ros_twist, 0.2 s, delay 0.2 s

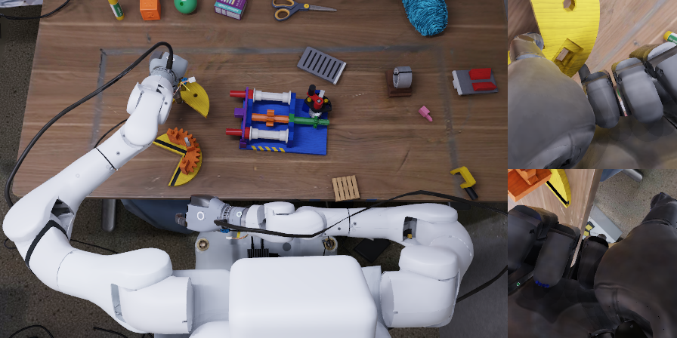R 232 194 38, 34 13 -93, -35 -90 -25, 72, tips -66 -128 232, -65 -213 231, -25 -142 130, -7 -151 124, 12 -154 121. L 570 248 127, -1 25 -97, 100 7 0, 53, tips -58 135 229, -60 201 228, -20 146 129, -1 148 123, 18 153 118. Camera -14 54 1279, 29 -1 -96, -2 -100 0

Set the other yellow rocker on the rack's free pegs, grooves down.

right_twist: {linear: {x: 0.001, y: -0.001, z: -0.002}, angular: {x: 0.00, y: 0.00, z: 0.00}}
right_gripper: {position: 0.074}
right_thumb: {thumb_x: 0.000, thumb_y: 0.000, thumb_z: 0.000}
right_index: {index_x: 0.000, index_y: 0.000, index_z: 0.000}
right_middle: {middle_x: 0.000, middle_y: 0.000, middle_z: 0.000}
right_ring: {ring_x: 0.000, ring_y: 0.000, ring_z: 0.000}
right_little: {little_x: 0.000, little_y: 0.000, little_z: 0.000}
left_twist: {linear: {x: -0.073, y: -0.012, z: 0.023}, angular: {x: -0.01, y: 0.01, z: -0.68}}
left_gripper: {position: 0.009}
left_thumb: {thumb_x: 0.000, thumb_y: 0.000, thumb_z: 0.000}
left_index: {index_x: 0.000, index_y: 0.000, index_z: 0.000}
left_middle: {middle_x: 0.000, middle_y: 0.000, middle_z: 0.000}
left_ring: {ring_x: 0.000, ring_y: 0.000, ring_z: 0.000}
left_little: {little_x: 0.000, little_y: 0.000, little_z: 0.000}
